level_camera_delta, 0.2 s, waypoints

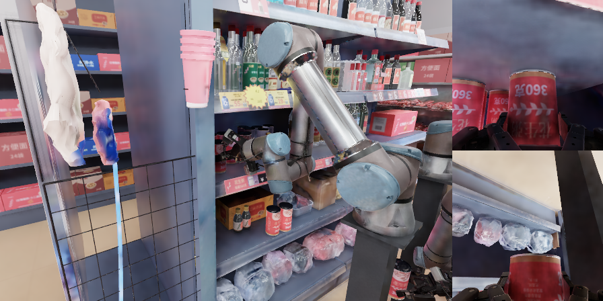R 622 730 721, -86 39 32, -35 0 -94, 65. L -32 296 946, -67 34 66, -70 0 -71, 66. Camera 702, 0 27 96, 100 1 0

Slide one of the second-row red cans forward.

R500500500500500500459 L506495494500500500509
